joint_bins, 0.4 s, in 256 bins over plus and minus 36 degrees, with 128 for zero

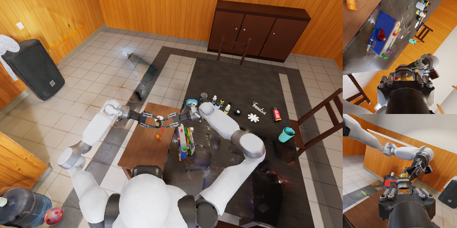R joints -129 -47 86 78 84 27 -69, 502 -16 304, -14 95 -29, 90 24 35, 36. L joints -10 -47 27 -77 136 32 -78, 496 5 312, -18 -95 -27, 57 -33 75, 52. Camera -119 -62 1162, 63 -1 -77, 1 -100 2

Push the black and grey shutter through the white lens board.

128 128 128 128 128 128 128 0 128 128 128 128 128 128 128 186
